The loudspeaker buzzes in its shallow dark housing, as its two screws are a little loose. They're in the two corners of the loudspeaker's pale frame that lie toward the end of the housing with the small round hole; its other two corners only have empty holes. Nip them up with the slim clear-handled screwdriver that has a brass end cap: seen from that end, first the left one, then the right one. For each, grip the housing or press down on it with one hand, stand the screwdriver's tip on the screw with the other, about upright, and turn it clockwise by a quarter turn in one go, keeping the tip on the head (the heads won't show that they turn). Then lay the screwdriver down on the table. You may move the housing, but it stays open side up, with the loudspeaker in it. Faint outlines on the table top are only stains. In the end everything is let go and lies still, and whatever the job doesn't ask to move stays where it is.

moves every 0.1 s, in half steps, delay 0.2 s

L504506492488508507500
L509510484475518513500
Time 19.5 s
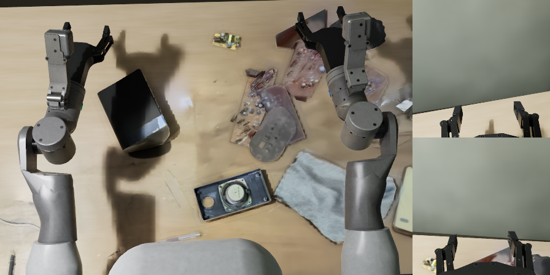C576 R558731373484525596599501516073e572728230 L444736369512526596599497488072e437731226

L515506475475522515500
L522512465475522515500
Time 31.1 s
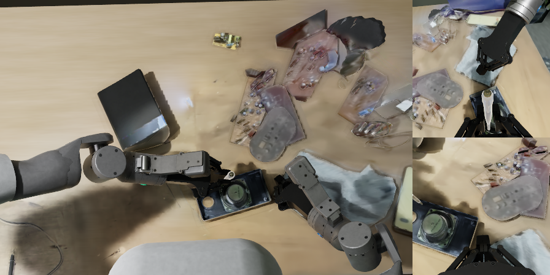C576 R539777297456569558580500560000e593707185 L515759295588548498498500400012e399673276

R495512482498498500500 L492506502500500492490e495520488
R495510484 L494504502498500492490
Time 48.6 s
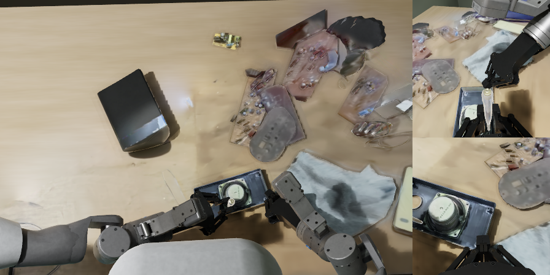C576 R535788291455570556578500563000e591708185 L516768283588537529531500405012e394693261

R504506494 L495504510502532502490
R504506494 L497504510502532502490
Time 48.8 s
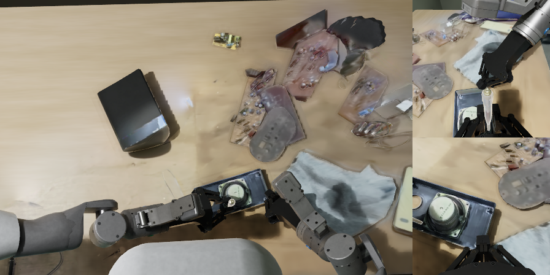C576 R535788291455570556578500563000e591708185 L516768282591537518519500402012e394691262

R504506496 L497504510502534502490
R504506496 L498504508502534502490
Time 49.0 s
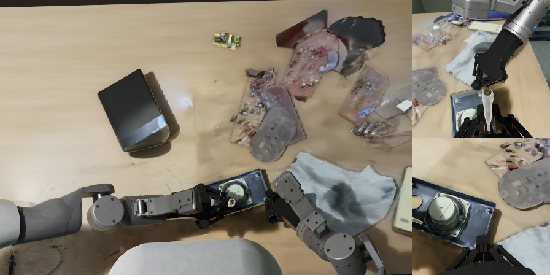C576 R535788291455570556578500563000e591708185 L516768282593537506507500400012e395689265

R504506494 L498506508502532502490
R504506494 L498506508502532502490
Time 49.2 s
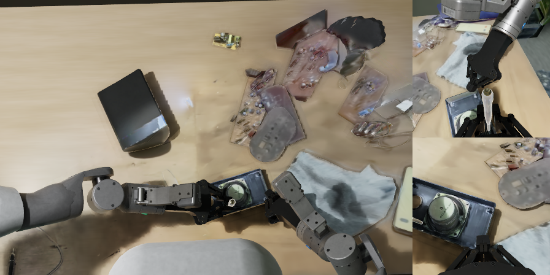C576 R535788291455570556578500563000e591708185 L516768282593537494494499400012e398688268

R504506496 L498506508502534502490
R504506496 L498506508502534502490
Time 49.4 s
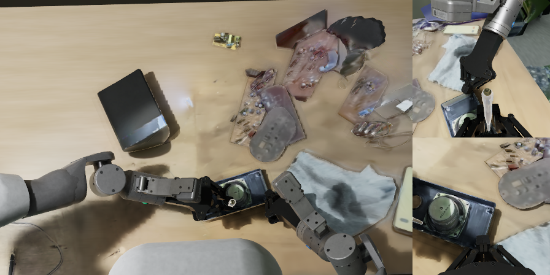C576 R535788291455570556578500563000e591708185 L516768282591537480479499402012e402688272

R504506494 L498506508502532502490e537510524
R504506494 L498506506504532502490e541512522
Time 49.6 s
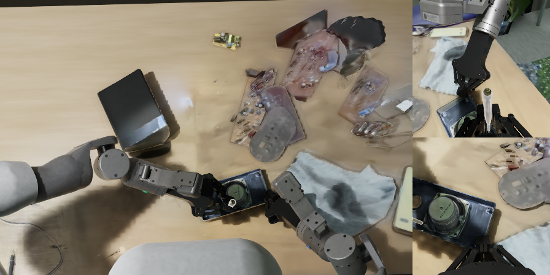C576 R535788291455570556578500563000e591708185 L516768282587537468466499406012e405688275

R504506496 L498506506502532502490
R504506496 L498506506502534502490
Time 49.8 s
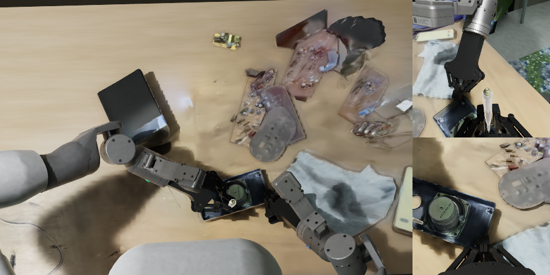C576 R535788291455570556578500563000e591708185 L516768282583537458455500411012e410689278

R502506494 L498506504502534502490
R504506494 L498504504502534502490
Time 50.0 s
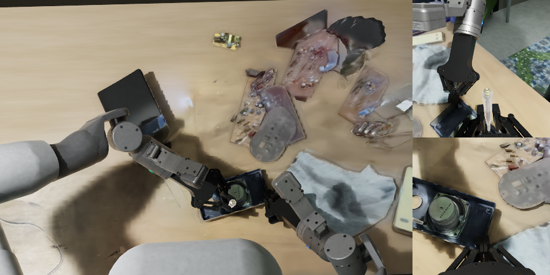C576 R535788291455570556578500563000e591708185 L516768282579537450447500415012e414690280

R502504498 L496502504502526500490
R500502500500500500500 L494502502500518500490
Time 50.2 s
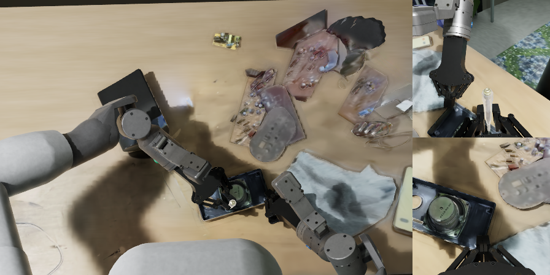C576 R535788291455570556578500563000e591708185 L516768281572537441437499423012e420690283

L496502502500510500490
hold
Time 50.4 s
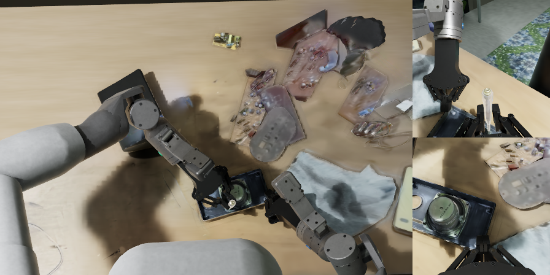C576 R535788291455570556578500563000e591708185 L516768281566537435430500428012e424691285

hold
hold
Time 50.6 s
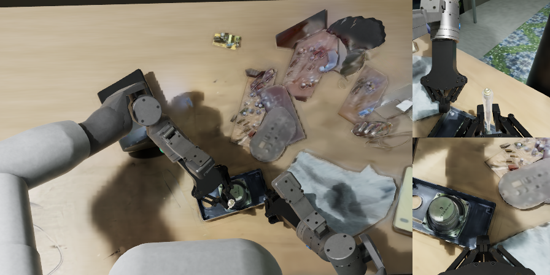C576 R535788291455570556578500563000e591708185 L515768282564537433428499431012e426692285

hold
R500490498 L500486500
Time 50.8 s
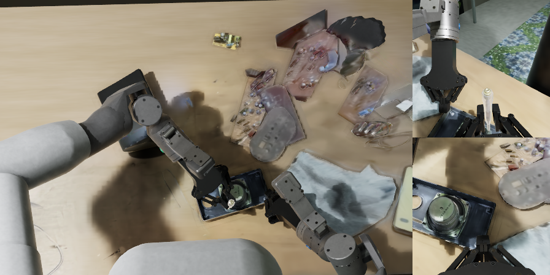C576 R535788291455570556578500563000e591708185 L515768282564537433428499431012e426691285

R500478498 L500470498
R502468498 L510454495505490510490
R504466500 L519448491509480523490
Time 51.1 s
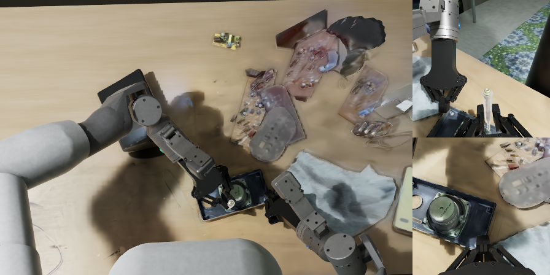C576 R535787291456571555578500562000e591708185 L515767281564537433428499431012e425690285

R506468494502500502514 L513448481509480525490
R506470492502500502513 L509454476509480525490
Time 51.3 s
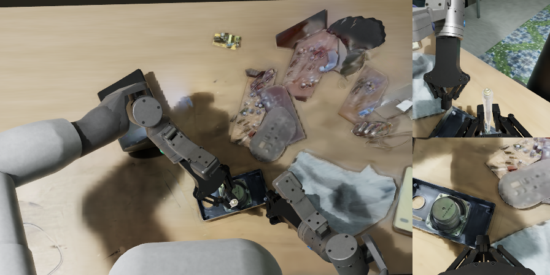C576 R536784290456571555578500562000e592706184 L517762281566545440435494424012e419684286

R509472488502500500526 L505464474507480524490
R511474487500500500517 L504466472507480524490
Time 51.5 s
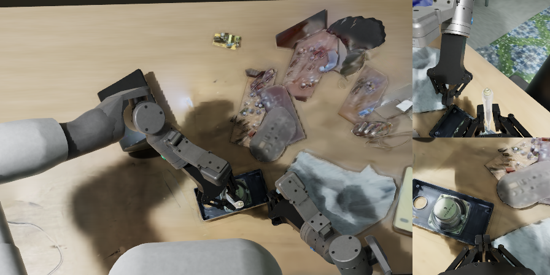C576 R536782290456570556578500562007e593705183 L518759280566551445440491420012e415679286

R513478485500500500525 L498474472507480524490
R513480485502498500517 L496476472507480524490
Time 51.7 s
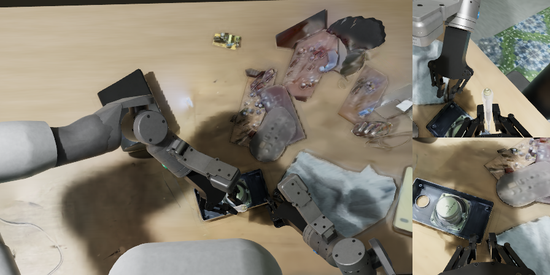C576 R537780288456570556578500562022e593703181 L518757278565559452448488415012e412674285

R513482481502498502525 L491482473505478524490
R515484481500500502517 L487486473505480524490
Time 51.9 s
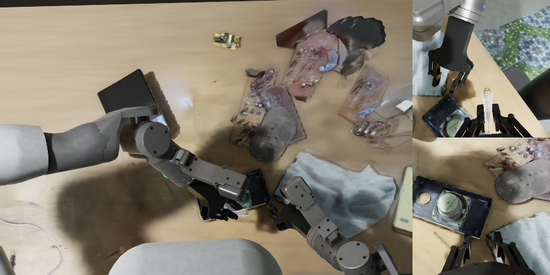C576 R539778286456571555578500562037e594700180 L518755275562567459457485411012e409670285

R517488481500500500525 L481492475505480526490
R515488483502500500517 L479494477505480526490
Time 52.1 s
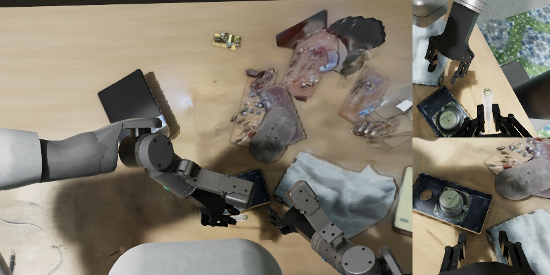C576 R540777284456571555578500563052e595698178 L516755273558573465467482407012e408668284

R507490488502500502510 L473500477505482526490
R500492496 L469506478504482528490
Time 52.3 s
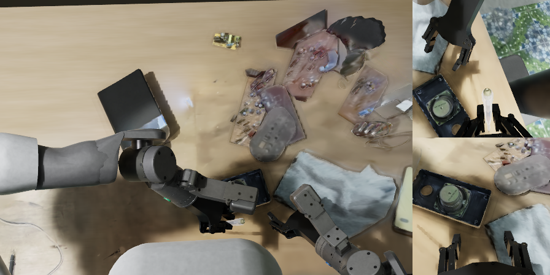C576 R543776282456571555578500563070e596695176 L513755270551581472479480404012e407667284

R498492502 L463514478502482530490
R498492504 L457518478502486528490
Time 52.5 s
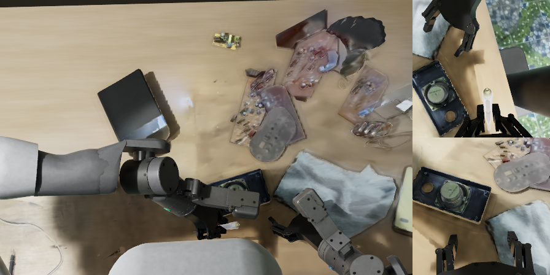C576 R543776281456570555578500562072e596694176 L509756269543587477489480403012e408668284

R498492504 L451524481502488528490
R500496502 L447530483502488530490
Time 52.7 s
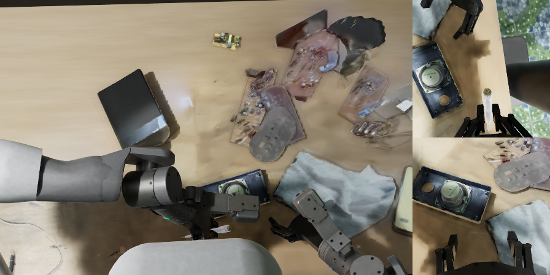C576 R543776281456570556578500562072e596694176 L505758267536591480496480402012e408669284

L469518486501494518490e519486515
L469520488501498516490e525472519
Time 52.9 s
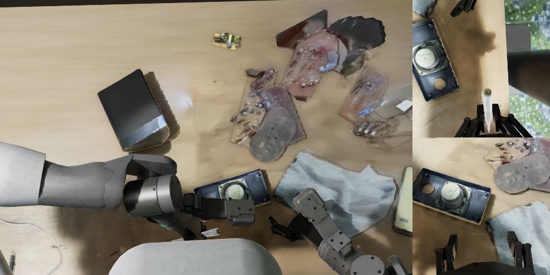C576 R543776281455570556578500563072e596694176 L499761266526595482503481402012e409671284

L450532499505496524490
L452532495503496522490
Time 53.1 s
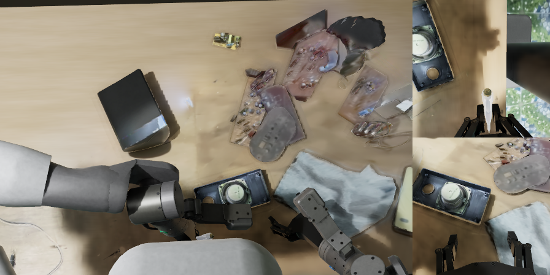C576 R543775281455570556578500563072e596694176 L496764264521596483507481402012e411670285

L456536494503498522490e533484520
L450542493503498524490e547480527
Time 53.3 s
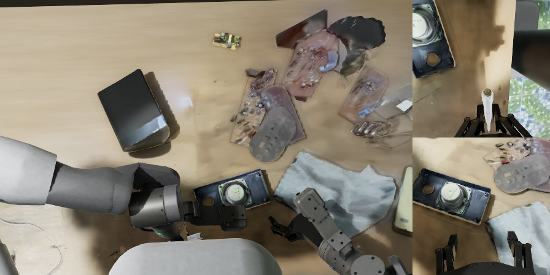C576 R543775281455570556578500563072e596694176 L490767264512598484510483402012e413669287

L452540501505500524490
L456546500505500524490
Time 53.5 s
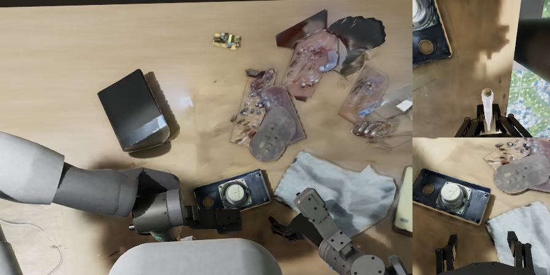C576 R543775281455570556578500563072e596694176 L486771263504599485513484402012e416668289

L460550498507500524490
L462546496505500522490e555510517
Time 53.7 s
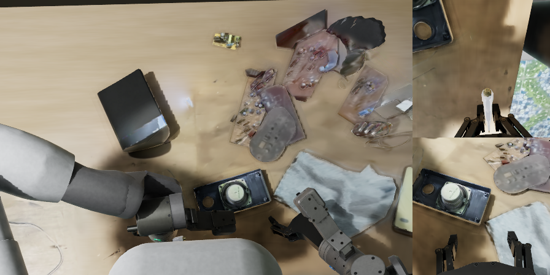C576 R543775281455570556578500563072e596694176 L480775263495599487514488402012e421668291

L482524497501502512490e537496512
L488520505503502510490
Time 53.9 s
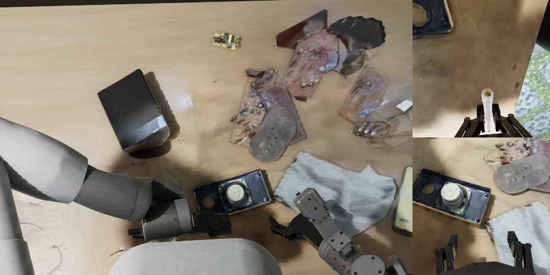C576 R543775281455570556578500563072e596694176 L476781263486598489516491402012e425670292

L490524503505500512490
L490526499503498512490
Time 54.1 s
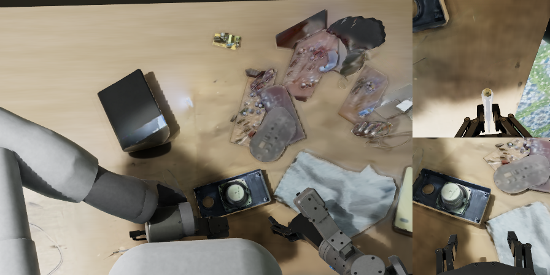C576 R543775281455570556578500563072e596694176 L474783263482598490515492401012e429670293

L494522500501500510490
L496518500504500508490
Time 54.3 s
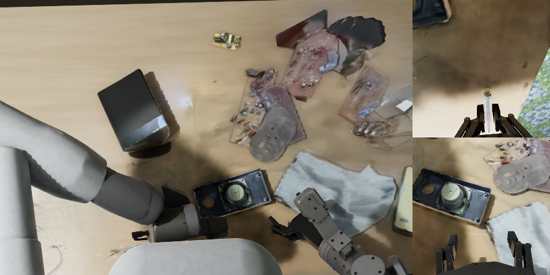C576 R543775281455570556578500563072e596694176 L473786263477597491516495401012e433672293

L498514498504500508490
L498514498502498506490
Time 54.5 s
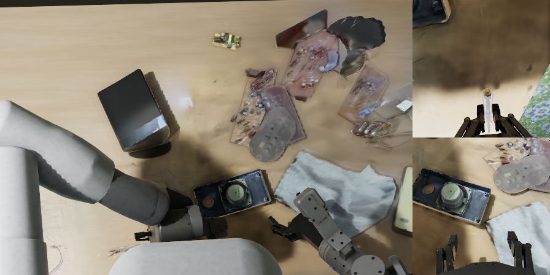C576 R543775281455570556578500563072e596694176 L471788264473596492516497401012e436674294

L500510502e498522494
L502508500502498504490e496524494
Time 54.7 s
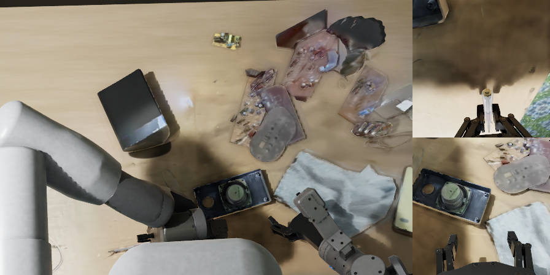C576 R543775281455570556578500563072e596694176 L471790263470595493517498401012e438676294

L504510498502498504490
L506508498
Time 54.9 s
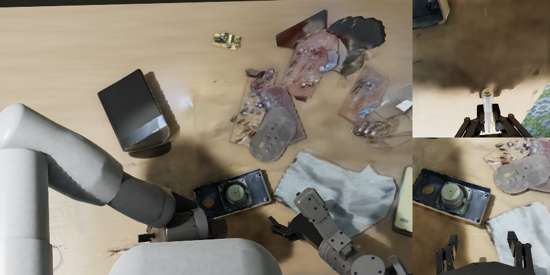C576 R543775281455570556578500563072e596694176 L470791264468595493518499402012e438678293

L502506500500500502490
hold
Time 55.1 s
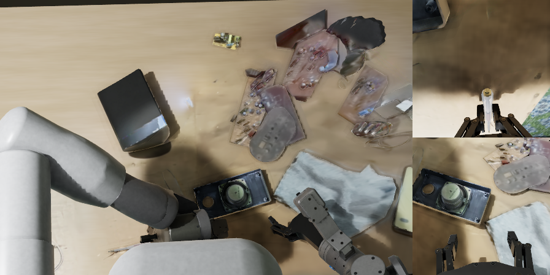C576 R543775281455570556578500563072e596694176 L471792264468594494518499402012e439679293

hold
hold
